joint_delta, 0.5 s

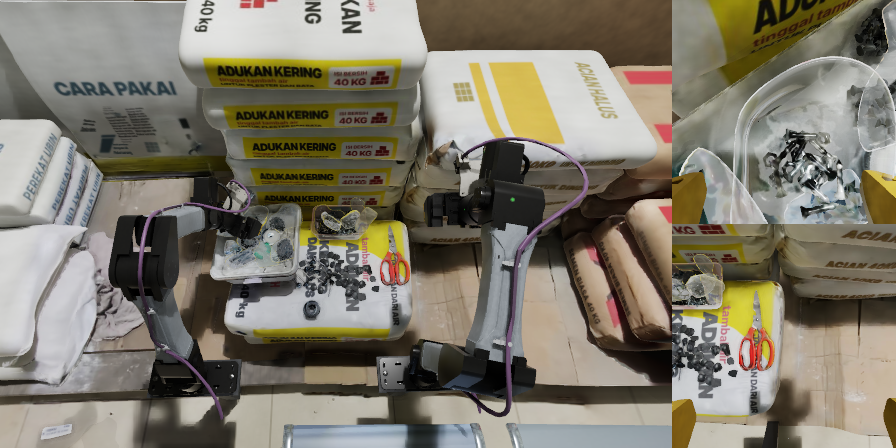R joints -13 76 97 -83 -5 -12, 273 -315 381, 47 -1 -88, 0 -100 2, 93. L joints -2 116 63 -10 26 24, 430 186 75, 40 -45 -80, -57 -80 16, 75. Camera -113 -43 1036, 48 -3 -88, -2 -100 2

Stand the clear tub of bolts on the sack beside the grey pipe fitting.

L494519514507514493501
